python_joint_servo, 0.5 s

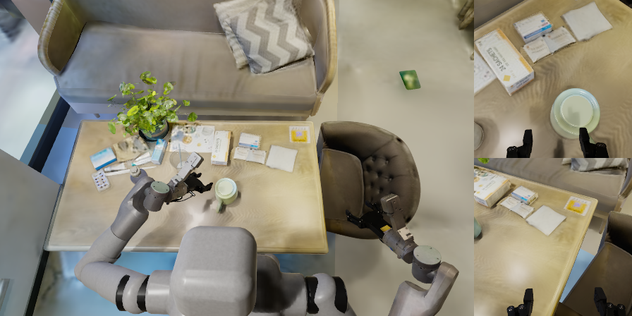R joints -52 31 76 -128 32 45 68, 260 -421 316, 74 35 -58, 42 -91 -1, 70. L joints -17 49 23 -127 -70 68 12, 405 118 200, 50 -48 -72, -66 -75 4, 55. Camera -7 -39 1275, 43 2 -90, 1 -100 -2
right.servo_j([-0.900, 0.543, 1.318, -2.230, 0.561, 0.786, 1.193])
right.gripper.move(0.070)
left.servo_j([-0.303, 0.850, 0.398, -2.208, -1.214, 1.187, 0.214])
left.gripper.move(0.055)

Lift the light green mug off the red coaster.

left.servo_j([-1.054, 0.716, 1.346, -2.075, -2.459, 0.794, 1.414])
left.gripper.move(0.048)
